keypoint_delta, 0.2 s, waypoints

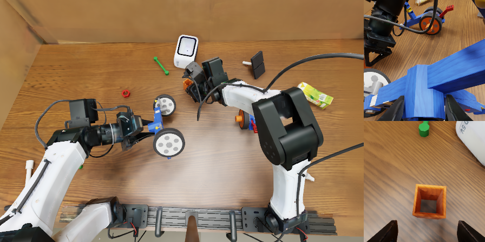R 9 695 437, -48 73 49, 70 -1 71, 54. L -124 565 212, 85 43 30, 27 13 -96, 33. Camera 748, -4 92 38, 100 5 0

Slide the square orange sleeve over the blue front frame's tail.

R486510505511501518512499504 L500500500494497520506503480
